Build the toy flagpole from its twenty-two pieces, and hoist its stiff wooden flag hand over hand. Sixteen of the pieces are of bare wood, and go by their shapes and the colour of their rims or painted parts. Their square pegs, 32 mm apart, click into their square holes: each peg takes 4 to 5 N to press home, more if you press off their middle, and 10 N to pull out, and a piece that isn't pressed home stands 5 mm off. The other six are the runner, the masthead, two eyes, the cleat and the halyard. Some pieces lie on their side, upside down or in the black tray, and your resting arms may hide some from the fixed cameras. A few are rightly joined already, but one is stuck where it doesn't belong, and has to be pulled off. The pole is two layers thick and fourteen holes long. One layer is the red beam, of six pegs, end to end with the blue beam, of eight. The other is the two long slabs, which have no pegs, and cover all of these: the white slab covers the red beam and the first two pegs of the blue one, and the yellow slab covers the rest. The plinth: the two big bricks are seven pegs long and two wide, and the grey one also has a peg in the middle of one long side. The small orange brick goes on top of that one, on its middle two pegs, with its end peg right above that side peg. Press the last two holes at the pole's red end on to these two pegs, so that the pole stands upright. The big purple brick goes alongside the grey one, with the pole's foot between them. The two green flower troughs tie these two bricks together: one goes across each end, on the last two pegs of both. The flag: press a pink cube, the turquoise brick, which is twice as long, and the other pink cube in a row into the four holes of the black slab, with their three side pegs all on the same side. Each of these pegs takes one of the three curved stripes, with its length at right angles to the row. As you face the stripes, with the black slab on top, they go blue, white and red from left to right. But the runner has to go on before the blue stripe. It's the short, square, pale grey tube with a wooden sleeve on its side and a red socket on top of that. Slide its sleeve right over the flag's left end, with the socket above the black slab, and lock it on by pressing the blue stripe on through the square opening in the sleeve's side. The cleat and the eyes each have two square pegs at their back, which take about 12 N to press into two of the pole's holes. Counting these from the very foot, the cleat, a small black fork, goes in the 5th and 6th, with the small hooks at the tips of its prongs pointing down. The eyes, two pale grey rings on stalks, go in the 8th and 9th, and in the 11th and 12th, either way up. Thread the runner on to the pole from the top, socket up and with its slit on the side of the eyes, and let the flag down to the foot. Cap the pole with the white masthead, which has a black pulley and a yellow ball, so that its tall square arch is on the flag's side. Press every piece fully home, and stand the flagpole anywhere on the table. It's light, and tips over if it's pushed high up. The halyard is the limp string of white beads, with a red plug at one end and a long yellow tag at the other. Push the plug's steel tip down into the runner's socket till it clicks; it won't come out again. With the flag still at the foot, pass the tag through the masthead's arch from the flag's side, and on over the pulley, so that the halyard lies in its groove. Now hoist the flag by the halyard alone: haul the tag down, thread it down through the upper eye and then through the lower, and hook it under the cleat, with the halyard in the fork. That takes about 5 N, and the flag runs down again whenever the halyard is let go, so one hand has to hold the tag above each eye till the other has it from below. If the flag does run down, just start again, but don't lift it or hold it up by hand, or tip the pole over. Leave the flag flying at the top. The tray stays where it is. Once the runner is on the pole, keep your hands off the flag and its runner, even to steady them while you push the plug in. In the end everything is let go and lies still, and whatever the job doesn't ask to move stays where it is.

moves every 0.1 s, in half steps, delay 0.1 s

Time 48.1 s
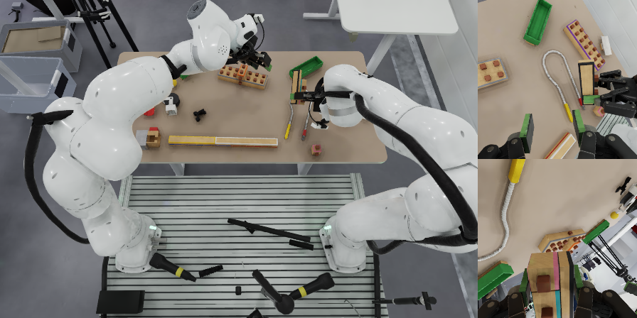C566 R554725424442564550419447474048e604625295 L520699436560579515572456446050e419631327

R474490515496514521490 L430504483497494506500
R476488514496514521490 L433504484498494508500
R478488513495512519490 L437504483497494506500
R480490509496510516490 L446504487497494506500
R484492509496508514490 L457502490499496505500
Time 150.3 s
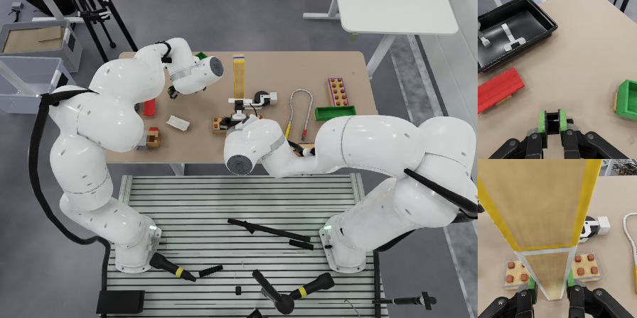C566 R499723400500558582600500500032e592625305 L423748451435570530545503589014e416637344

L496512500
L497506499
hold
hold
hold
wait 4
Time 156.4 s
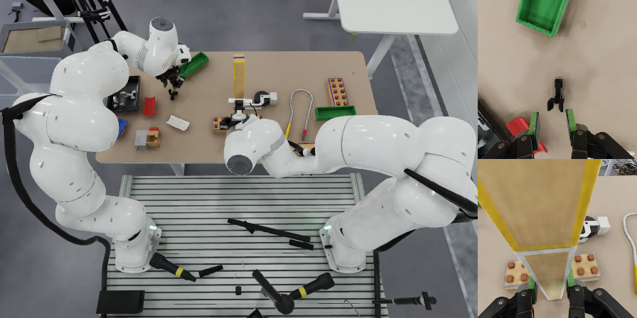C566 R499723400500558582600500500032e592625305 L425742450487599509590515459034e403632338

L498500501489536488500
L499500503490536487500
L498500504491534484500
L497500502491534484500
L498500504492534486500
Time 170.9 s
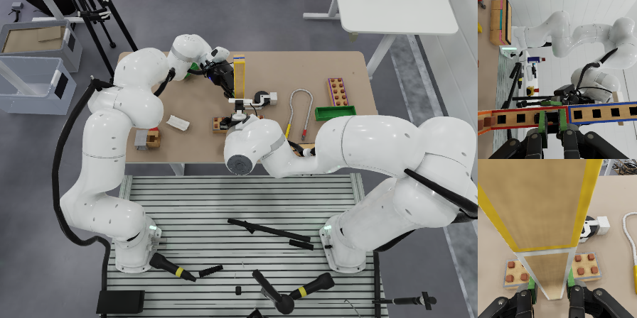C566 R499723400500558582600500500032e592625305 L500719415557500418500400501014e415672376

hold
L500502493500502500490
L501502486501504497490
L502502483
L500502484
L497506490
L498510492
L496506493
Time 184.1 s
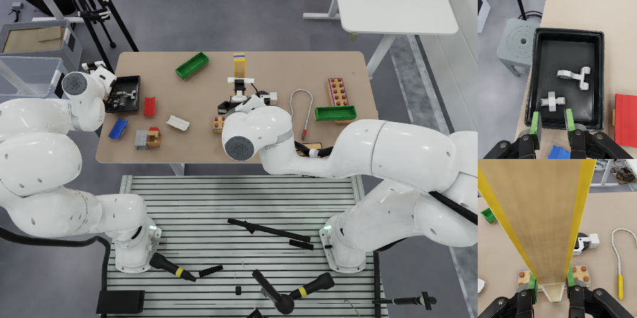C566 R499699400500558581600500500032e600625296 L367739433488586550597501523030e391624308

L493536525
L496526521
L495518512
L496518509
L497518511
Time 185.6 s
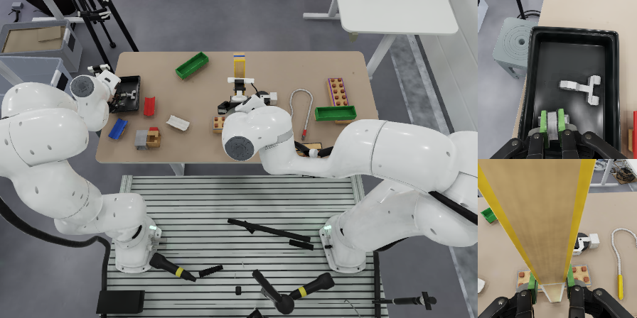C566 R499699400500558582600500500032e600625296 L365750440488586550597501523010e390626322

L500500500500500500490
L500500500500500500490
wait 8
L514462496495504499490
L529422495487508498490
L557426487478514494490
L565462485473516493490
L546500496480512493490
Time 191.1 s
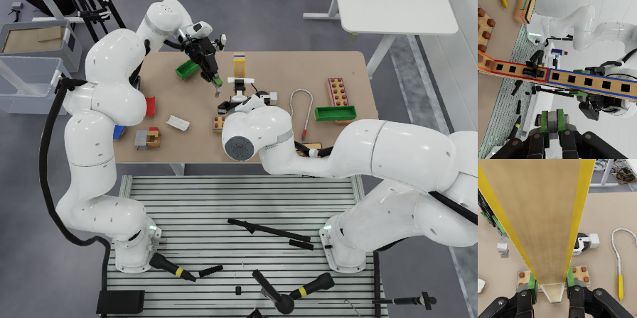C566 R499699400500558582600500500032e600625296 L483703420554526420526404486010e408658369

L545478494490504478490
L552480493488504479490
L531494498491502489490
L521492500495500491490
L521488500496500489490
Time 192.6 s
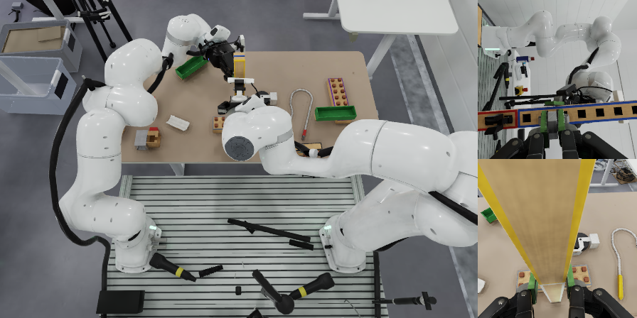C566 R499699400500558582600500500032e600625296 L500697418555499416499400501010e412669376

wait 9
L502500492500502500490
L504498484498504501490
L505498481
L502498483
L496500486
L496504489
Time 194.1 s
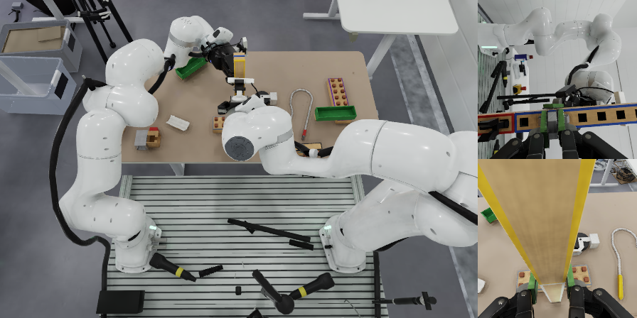C566 R499699400500558582600500500032e600625296 L502696414553498416499400502010e413668375

L498508492
L495504496
L494500497
L496496498
L498494497
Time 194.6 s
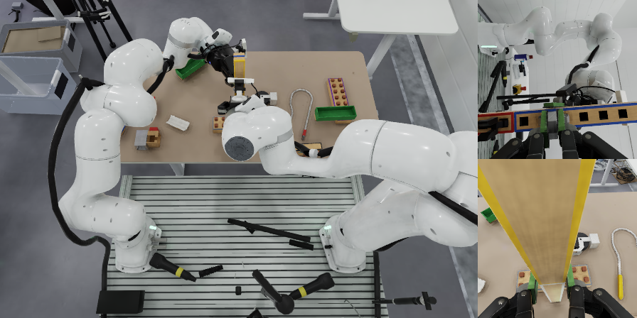C566 R499699400500558581600500500032e600625296 L501697413554498416499400502010e412666374

L502494496
L505496497
L506498499
L505502497
L501504497
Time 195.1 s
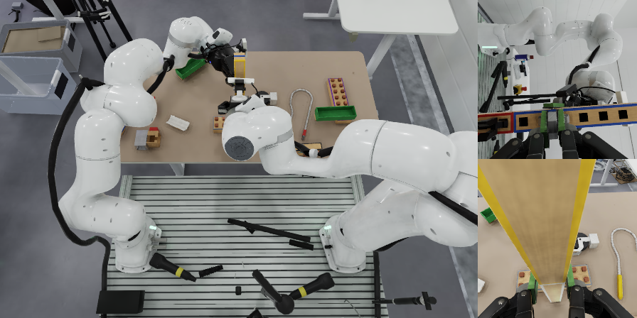C566 R499699400501558581600500500032e600625296 L502697413554499416499400501010e413666374

L496506498
L497502499
L497498499
R497500502 L498498497
R498500504 L497498495
R497500506 L498500492
R498500508 L497500490
R497500511 L498500489
R498500513 L499500487
R497500515 L500500484
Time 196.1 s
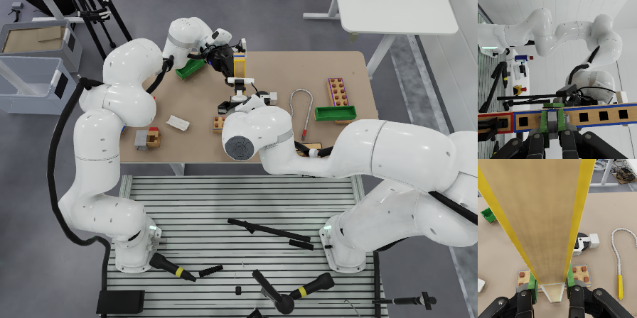C566 R499699400500558581600500500032e600625296 L501697413555498416499400501010e412665373

R499500519 L501500481
R499500522 L500500479
R500500523 L500500477
R499500526 L501500474500506500490
R500500500 L500500500500500500490
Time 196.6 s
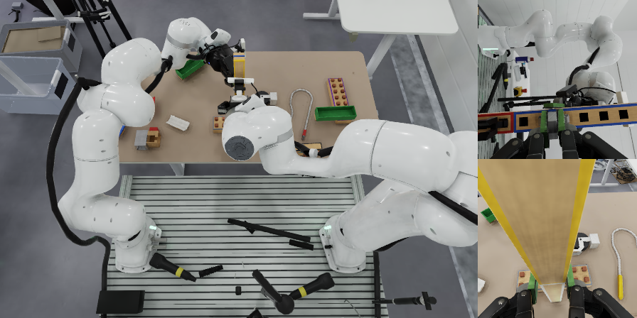C566 R499699400500558581600500500032e600625296 L501697413556499417499400501010e412664373

hold
R501502495 L500500507
R501502495 L499500505
R501502495500500500514 L499500505500498500516
R501502495500500500514 L499500505500498500516
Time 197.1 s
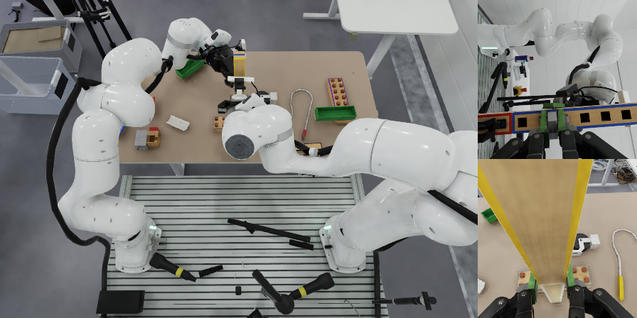C566 R499699401500558581600500500032e600625296 L501696412555498416499400501010e412663372

R501502495500500500514 L499500505500498500516
R502502496500500500508 L498500501500500500509
hold
hold
hold
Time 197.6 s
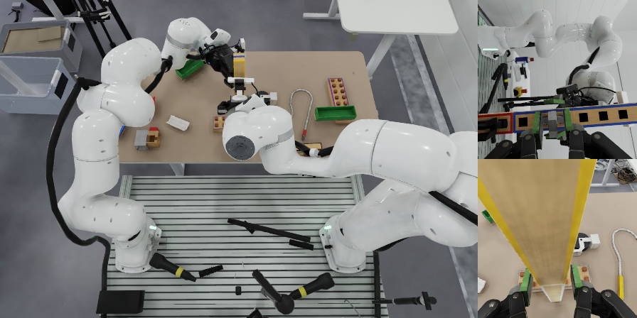C566 R499699400500558581600500501046e600625296 L501696413556499417499400501026e412663372

hold
hold
hold
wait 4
R500476500 L484502523
R499450498 L466502550
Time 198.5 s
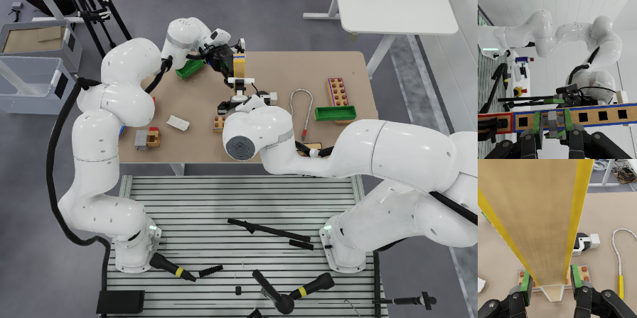C566 R499699400500558581600500500046e601625296 L501696414556499417499400501026e411664373

R499444498 L460502555499500503500
R501446497 L457512537498500517506
R499442498 L455516522502500531506
R500452500 L463508512503500521505
R501454497 L462510510500500521500
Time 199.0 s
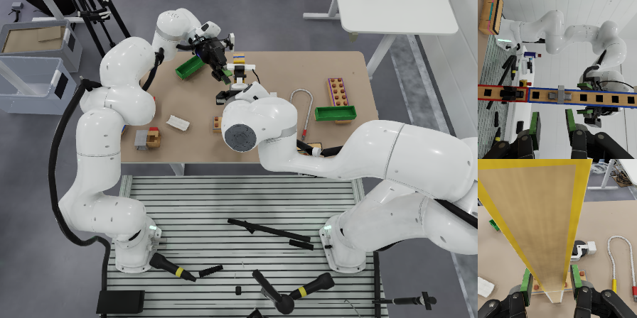C566 R499683400499558582600500500046e604625293 L489699424556506417512401501033e409671377

R501450497 L462522506497498532500
R500450500 L469514506501498522500
R501480497 L463508508501496522500
R498512501 L456520507500494532500
R498506504500500500460 L444526512501492537500
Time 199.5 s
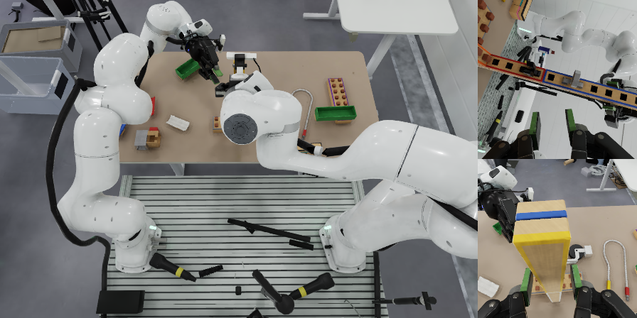C566 R499675399500558581600500500046e606625291 L479703426555519419536407503033e407669377

R498498504502500499460 L444518512501492537500
R498498504502500499460 L448522510500492535500
R498500504500500500467 L448524510501490534500
R499500503500500500468 L446522511501488534500
R499500503500500500468 L448520510502486536500
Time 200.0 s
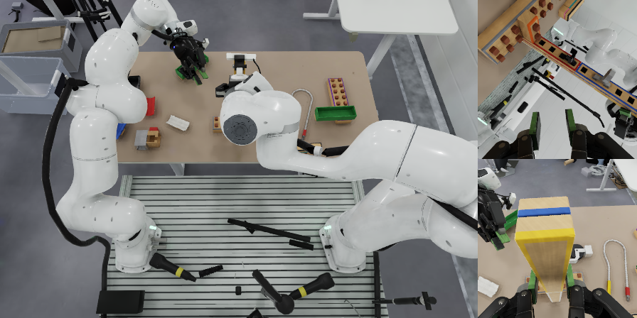C566 R499675399500558582600500500032e605625291 L464710430552537423565424507033e404664374

R499500503500500500468 L448522510501486534500
L449524511501486534500
L447522512501484534500
L447522512503484533500
L445522509505482532500
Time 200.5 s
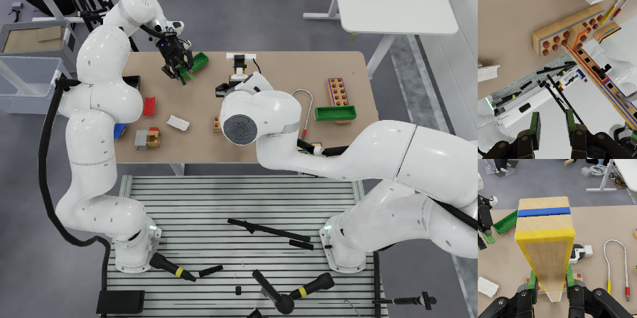C566 R499675399500558582600500500032e605625291 L449716434547554430584449518033e403658370

L445522509504480530500
L446520511504480530500
L446522511504480530500
L449522511504478530500
L448522510505476529500
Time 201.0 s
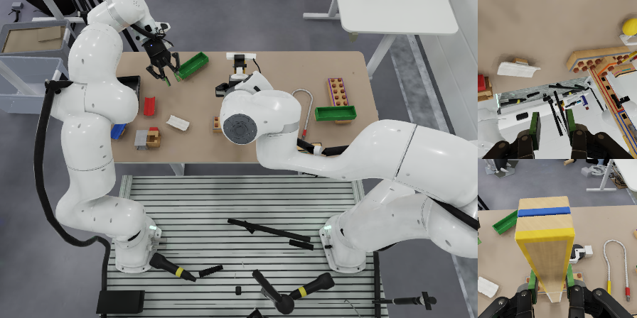C566 R499675399500558582600500500032e605625292 L434721437541569440591475533033e402652365

L446522511504476528500
L445522509504476528500
L446522511506476526500
L446520511508476525500
L445520509508474525500
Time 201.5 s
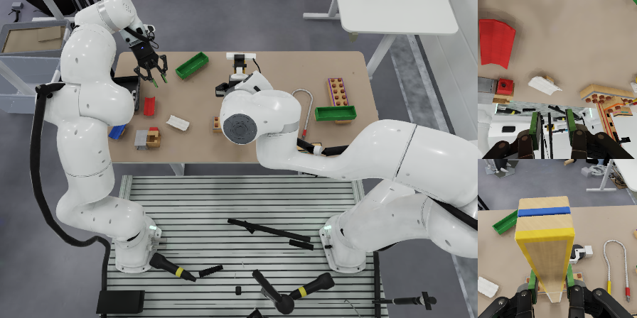C566 R499675399500558582600500500032e605625292 L419727441534581452585496553033e402646360

L443522510507472524500
L446524511509472523500
L446520511509472523500
L446520511509472523500
L445520509509470520500
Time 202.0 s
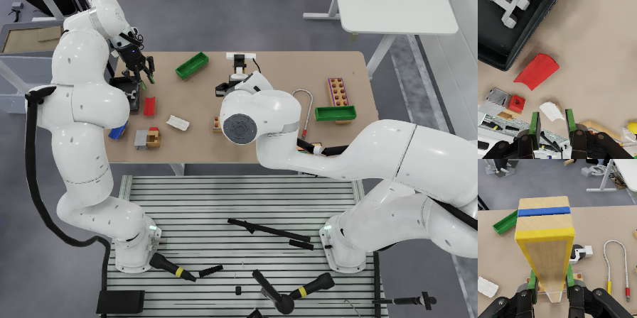C566 R499675399500558582600500500032e605625292 L404733444525590465567510574033e402641355

L445522509511470519500
L445522509511470519500
L446520511510470517500
L444522512510468517500
L443520510512468516500
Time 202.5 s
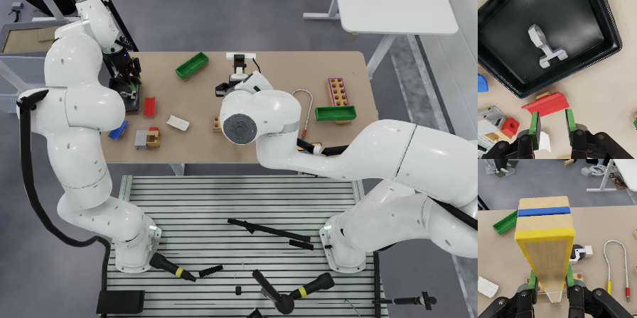C566 R499675399500558582600500500032e605625292 L389739448516597479541513590033e401638350

L445520509514470515500
L451518508511472512500
L457516506510476510500
L466512506509480508500
L482506501506488503500
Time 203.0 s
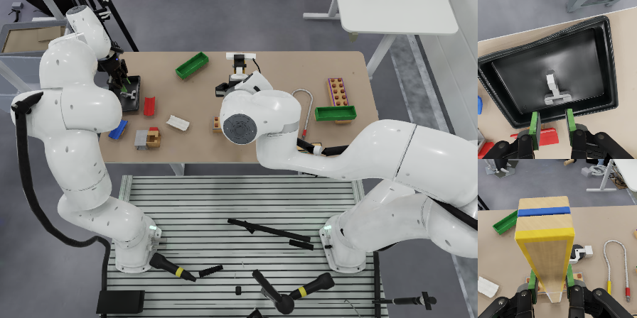C566 R499675399500558582600500500032e605625292 L375744451507600493513506599033e400637348

L486504499504490502500
L483504503504490502500
L483506503506490503500
L484506500505492504500
L488504500504492502500
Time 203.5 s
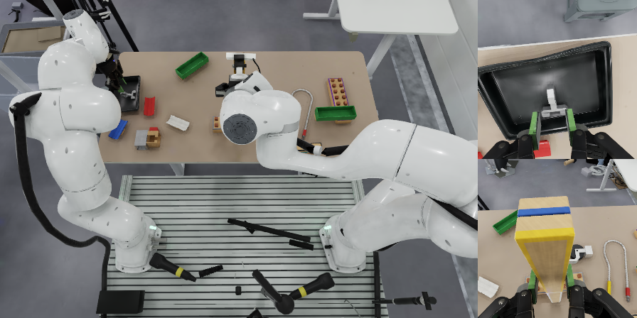C566 R499675399500558582600500500032e605625292 L371745452505600497505503600033e399636347

L487502501504492502500
L485502502505492501500
L488504500504494502500
L496500498
hold
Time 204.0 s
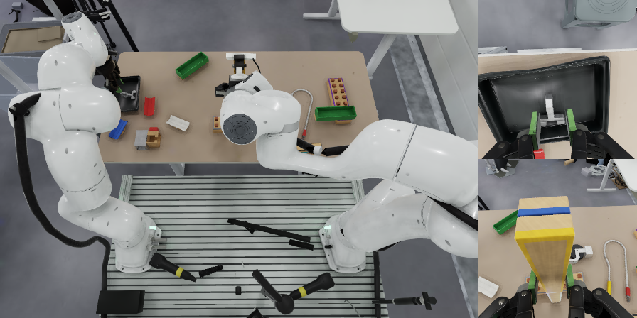C566 R499675399500558582600500500032e605625292 L368747452503600500500500600033e399636347

L498498497
L498498497
hold
hold
hold
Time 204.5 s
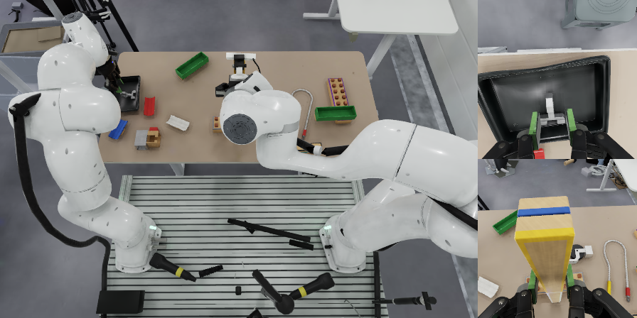C566 R499675399500558582600500500032e605625292 L369746452503600500499500600033e399636347

hold
hold
hold
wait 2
L501520497501500497500
L501536495
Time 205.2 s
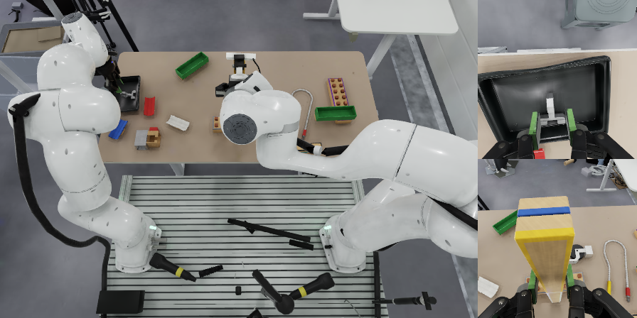C566 R499675399500558582600500500032e605625292 L368747452503600500499500600033e400636347

L502540496
L504530502
L504522502
L501522502
L501520502
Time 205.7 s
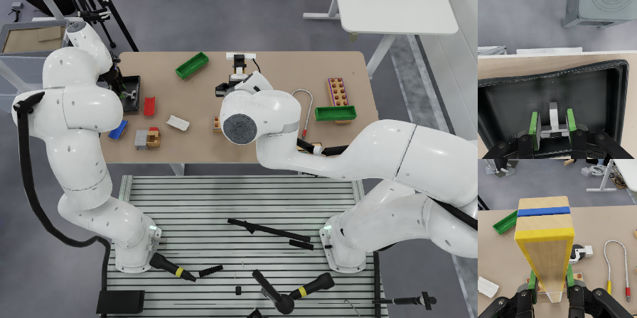C566 R499675399500558582600500500032e605625292 L369754451503600500499500600033e400637349

L502510503
L501510502
L501514502
L501520502
L500516504
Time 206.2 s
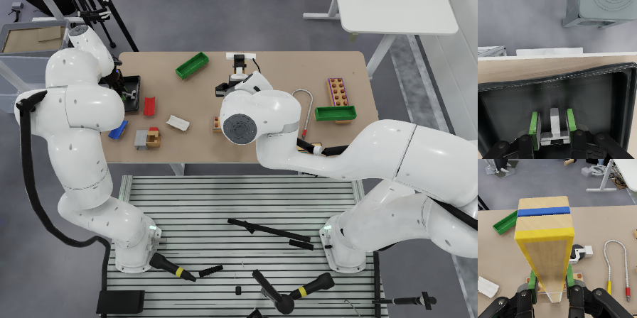C566 R499675399500558582600500500032e605625292 L369758450503600500499500600033e401638350

L500508504501500497467
L502502503501500497467
L501502502499500498470
L501502502499500498479
L501502502500500500487
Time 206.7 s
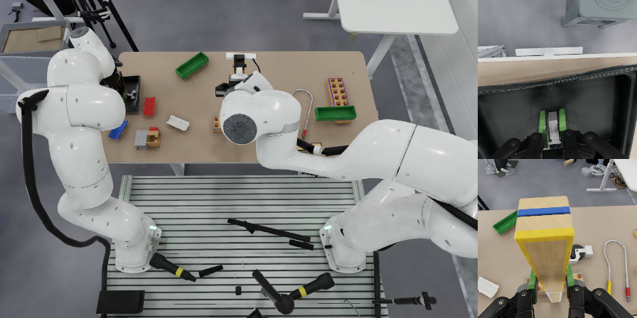C566 R499675399500558582600500500032e605625292 L369759450504600500499500600012e401638350

L499502503500500500490
L501502502500500500490
L501502502500500500490
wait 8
L511458498500504496490
L523414496498508492490
L551398484497520483490
L568422474496528477490
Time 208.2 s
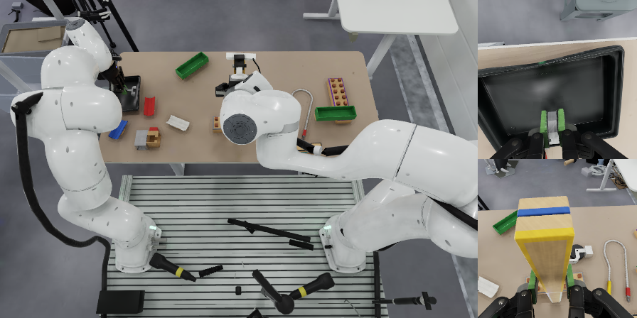C566 R499675399500558582600500500032e605625292 L373748451509600500505500600010e400636347

L577450478498528473490
L576448484501528474490
L574438480501528474490
L575440477503528473490
L577448481505528472490
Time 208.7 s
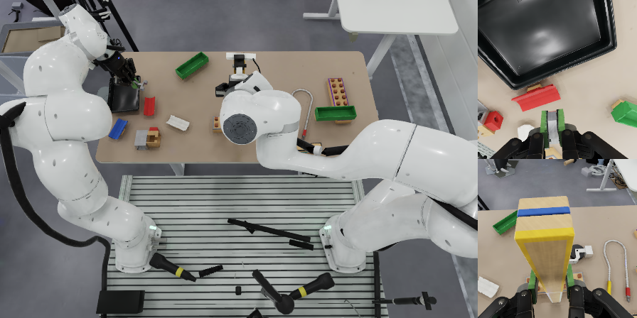C566 R499675399500558582600500500032e605625292 L393733445530595494531496595010e397632339

L576452479505526472490
L569454479504524475490
L562458483507522475490
L546470487505516481490
L546470487506516483490
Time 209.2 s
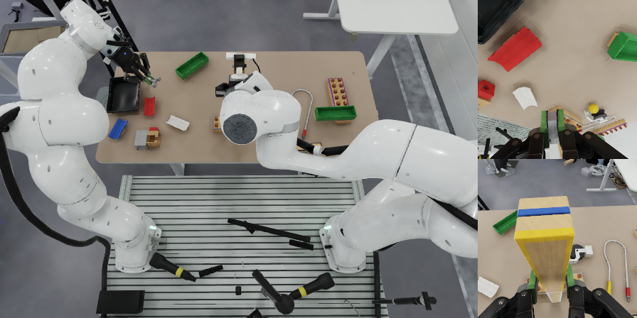C566 R499675399500558582600500500032e605625292 L412723441549587489549483586010e397630336

L555466484509520479490
L549466485505514481490
L545470486507514480490
L554466485510518478490
L551468484508514482490
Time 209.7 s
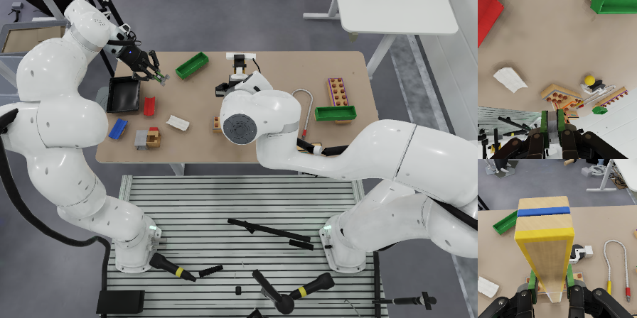C566 R499675399500558582600500500032e605625292 L425716439561578486557469576010e397630335

L548468484508514482490
L554466482511516475490
L548470486509512479490
L548470486510512481490
L554462482513514479490
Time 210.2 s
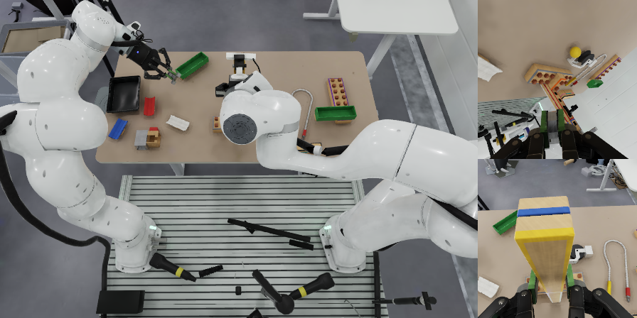C566 R499675399500558582600500500032e605625292 L438709436572567483559453565010e397629334

L548468484510512481490
L547470485511510480490
L552466486514512476490
L549468485511510480490
L548468484512510481490
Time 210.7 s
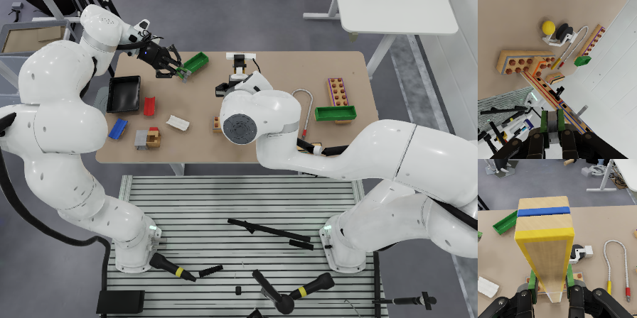C566 R499675399500558582600500500032e605625292 L452702432582555481555435553010e398629332

L553464483515512478490
L548468484511510480490
L548470486511508480490
L552464486515508475490
L549468485513508479490
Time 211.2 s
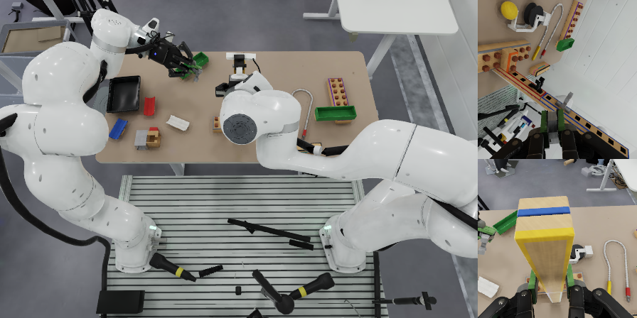C566 R499675399500558582600500500032e605625292 L465694429589541479546420539010e399629331

L549468485514506480490
L549464485516506477490
L547468485513506479490
L547468485514506480490
L550462487516504477490
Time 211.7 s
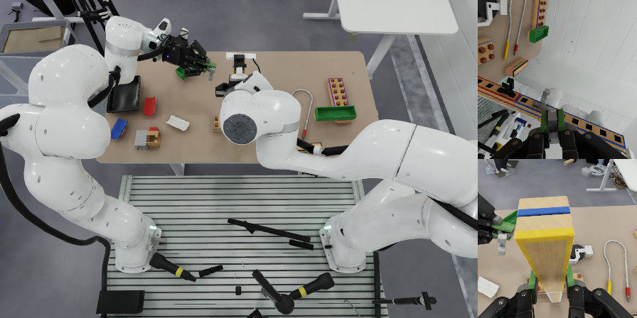C566 R499675399500558582600500500032e605625292 L479687426594526478532409526010e401628330

L549466485513504479490
L548468486514502480490
L544464488516502479490
L547466485513502479490
L524480490509502488490
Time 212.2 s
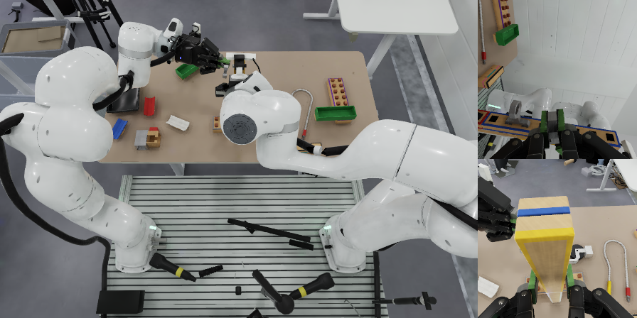C566 R499675399500558582600500500032e605625292 L492679423597511477515402513010e402628330

L516484495508500491490
L519480496508500491490
L525480492507502489490
L519484493507500492490
L512486497505500493490
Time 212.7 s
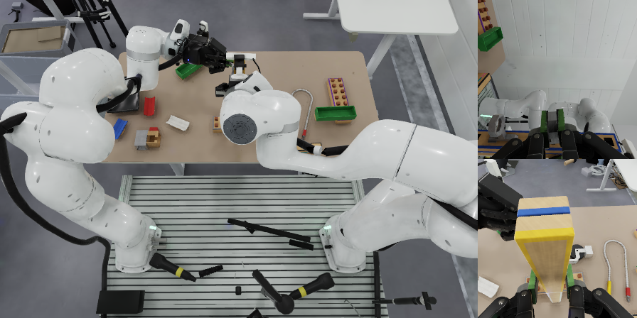C566 R499675399500558582600500500032e605625292 L498676421597505477506400506010e403628330

L511486496505500493490
L513486495503500494490
L513488495503500494490
L511488496505500493490
L507490496504500495490
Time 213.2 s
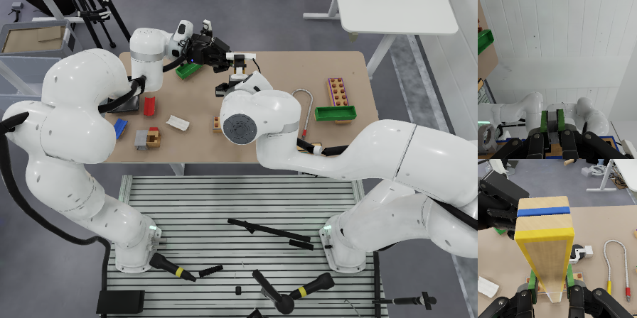C566 R499675399500558582600500500032e605625292 L501674421597500477501400503010e404629330

L501494497
L499494498
L499494498
L499494498
L499494498
L499494498
L498496497
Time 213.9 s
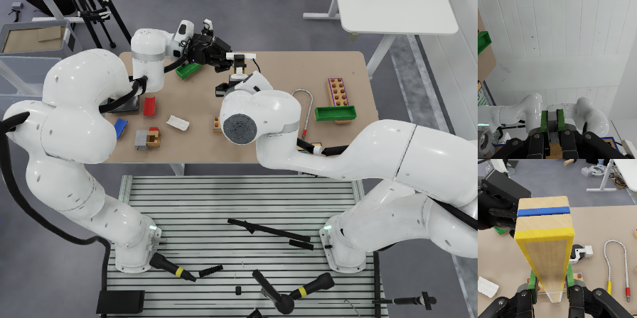C566 R499675399500558582600500500032e605625292 L502673421597499477500400502010e404629330

hold
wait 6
L500500493
L501500486
L502500480502500499490
L502502487
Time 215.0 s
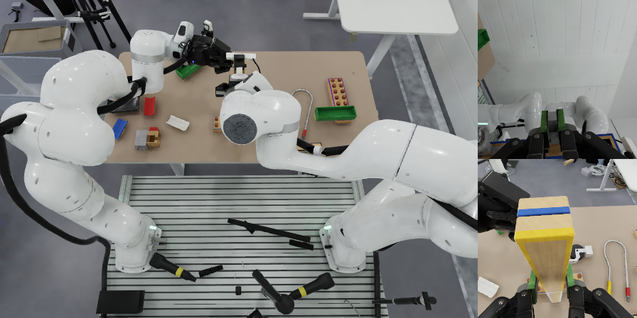C566 R499675399500558582600500500032e605625292 L502672418597499476499400501010e404628329

L503502489
L502500487
L501502490
L501504495
L500502496
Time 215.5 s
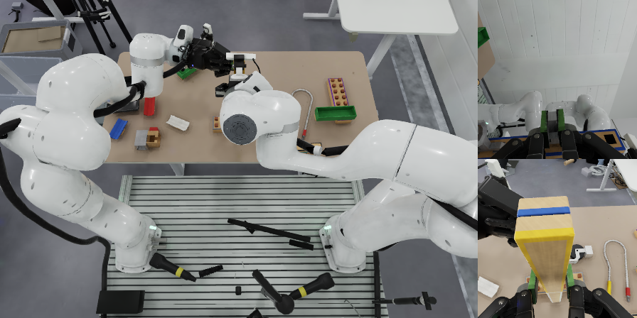C566 R499675399500558582600500500032e605625292 L502673416597499477499400501010e403627326

L495500496
L498496497
L500494496
L502494496
L507494496
L508496498
L508500498
L505502497
L502504496
L501502497
L502498499
R500500504 L502498496
R500500507 L501498495
R501500509 L502498492
R500500512 L503498489
R501500513 L502498487
R500500516 L503498485
R501500518 L502498480
R501500518 L503498477
